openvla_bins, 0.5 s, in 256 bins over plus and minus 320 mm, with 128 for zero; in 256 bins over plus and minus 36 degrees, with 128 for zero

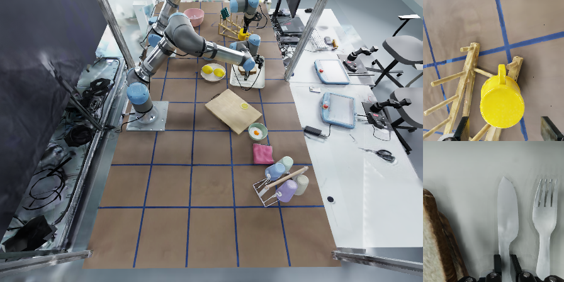R 266 -486 1411, -1 48 88, -14 87 -48, 14. L 280 -941 1515, 0 -2 100, -21 98 2, 78. Camera 1010, 1 -49 -87

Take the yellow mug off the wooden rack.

128 123 119 128 128 128 71 128 128 128 128 128 128 226
